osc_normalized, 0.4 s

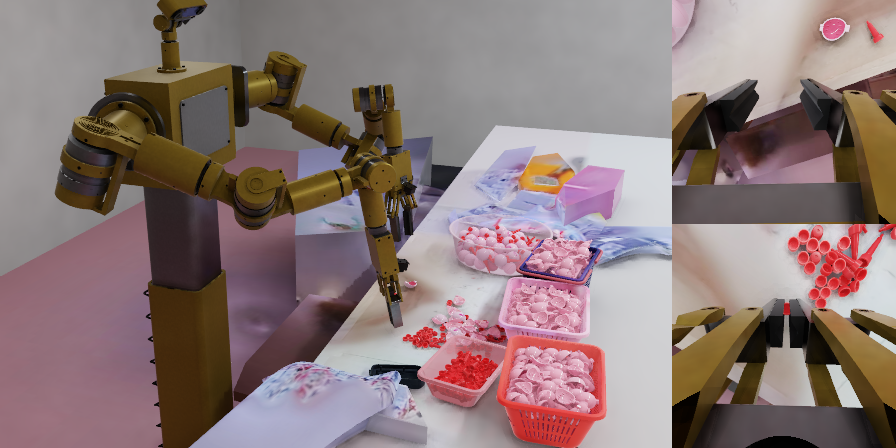R 553 -101 37, 17 11 -98, 56 -83 0, 5. L 468 262 104, 14 -4 -99, -34 -94 -1, 45. Camera 977 -1679 862, -32 88 -34, 94 34 0

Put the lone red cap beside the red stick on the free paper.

[-0.005, 0.014, 0.013, 0.000, -0.002, 0.007, 1.00, 0.000, 0.000, 0.000, 0.000, 0.000, 0.000, -0.02]
